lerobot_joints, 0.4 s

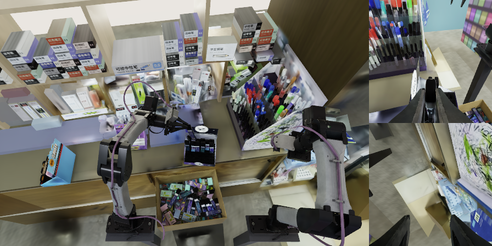R joints -11 75 89 -92 0 -86, 222 -351 283, 21 -4 -98, 95 -24 21, 40. L joints -12 111 86 -35 76 60, 377 64 245, -8 -97 -21, -100 9 0, 11. Camera -133 43 1016, 56 3 -83, 0 -100 -3
{"right_j1.pos": -10.8, "right_j2.pos": 75.0, "right_j3.pos": 88.9, "right_j4.pos": -91.7, "right_j5.pos": -0.3, "right_j6.pos": -86.3, "right_grip.pos": 45, "left_j1.pos": -11.9, "left_j2.pos": 111.1, "left_j3.pos": 86.2, "left_j4.pos": -35.4, "left_j5.pos": 76.1, "left_j6.pos": 59.8, "left_grip.pos": 12}

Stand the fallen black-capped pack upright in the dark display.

{"right_j1.pos": -10.8, "right_j2.pos": 75.0, "right_j3.pos": 88.9, "right_j4.pos": -91.7, "right_j5.pos": -0.3, "right_j6.pos": -86.3, "right_grip.pos": 45, "left_j1.pos": -11.6, "left_j2.pos": 111.9, "left_j3.pos": 89.0, "left_j4.pos": -44.1, "left_j5.pos": 73.6, "left_j6.pos": 65.8, "left_grip.pos": 5}
